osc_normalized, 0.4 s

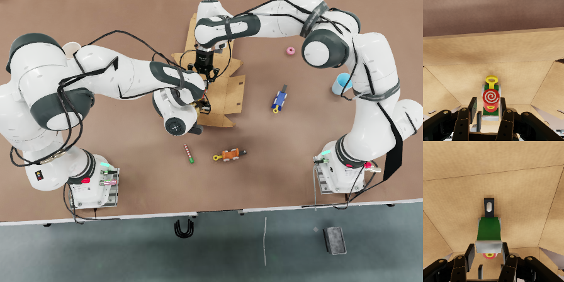R 357 40 63, -52 14 -84, -28 -96 0, 47. L 286 58 66, 63 -20 -75, 30 95 0, 40. Camera -255 16 1139, 31 0 -95, -6 -100 -1

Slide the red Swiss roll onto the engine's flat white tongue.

[0.007, -0.004, 0.001, -0.020, -0.047, 0.002, -0.08, 0.059, 0.279, 0.050, -0.052, 0.263, 0.165, 0.10]
